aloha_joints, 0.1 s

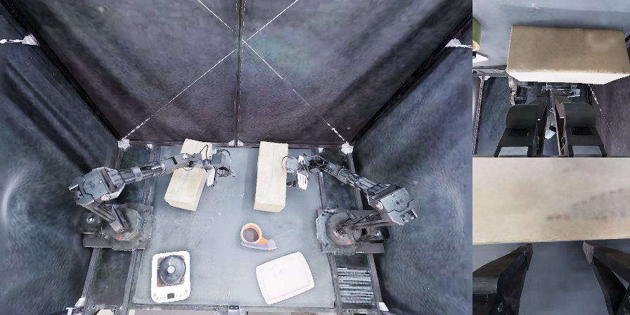R joints -64 -6 50 51 39 -96, 230 -240 73, 4 56 -83, 99 -10 -2, 58. L joints 38 4 27 -80 33 100, 200 14 188, -4 -86 -51, 100 -4 -1, 0. Camera -176 11 1143, 43 -1 -90, 2 -100 2
[0.657, 0.076, 0.463, -1.394, 0.577, 1.746, 0.00, -1.125, -0.107, 0.868, 0.888, 0.676, -1.678, 0.98]

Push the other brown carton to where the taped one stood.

[0.657, 0.076, 0.463, -1.394, 0.577, 1.746, 0.00, -0.973, -0.074, 0.823, 0.891, 0.581, -1.541, 0.99]
